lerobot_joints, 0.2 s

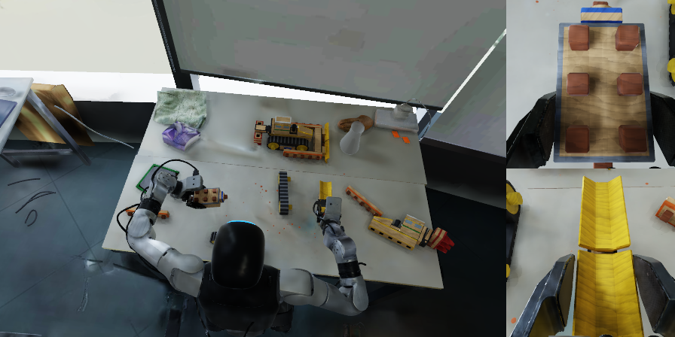R joints 2 -59 -17 -27 81 49 -23, 306 -273 86, 83 -3 -56, -4 -100 -1, 43. L joints -63 72 -60 24 -45 3 -77, 311 168 89, 5 -70 -71, -100 -9 2, 63. Camera -153 -39 1107, 51 3 -86, 7 -100 0
{"right_j1.pos": 2.1, "right_j2.pos": -59.2, "right_j3.pos": -16.9, "right_j4.pos": -27.0, "right_j5.pos": 81.0, "right_j6.pos": 49.0, "right_j7.pos": -22.9, "right_grip.pos": 53, "left_j1.pos": -63.1, "left_j2.pos": 72.2, "left_j3.pos": -60.0, "left_j4.pos": 23.9, "left_j5.pos": -45.3, "left_j6.pos": 2.6, "left_j7.pos": -76.7, "left_grip.pos": 77}

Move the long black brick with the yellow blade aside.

{"right_j1.pos": 4.3, "right_j2.pos": -58.3, "right_j3.pos": -16.8, "right_j4.pos": -26.4, "right_j5.pos": 77.4, "right_j6.pos": 47.0, "right_j7.pos": -20.7, "right_grip.pos": 0, "left_j1.pos": -63.1, "left_j2.pos": 72.2, "left_j3.pos": -60.0, "left_j4.pos": 23.9, "left_j5.pos": -45.3, "left_j6.pos": 2.6, "left_j7.pos": -76.7, "left_grip.pos": 28}
